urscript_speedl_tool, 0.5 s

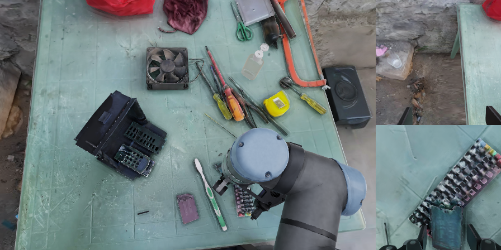R 147 668 113, 8 99 8, -67 12 -73, 52. L -502 271 99, -3 88 48, 100 -2 10, 87. Camera 692, 5 94 33, 100 -5 0

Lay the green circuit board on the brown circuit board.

speedl(in_tool([0.000, 0.001, -0.001, 0.00, 0.00, -0.01]), a=5) # right
rq_move(177) # right
speedl(in_tool([0.000, 0.000, 0.000, 0.00, 0.00, 0.00]), a=5) # left
rq_move(2) # left
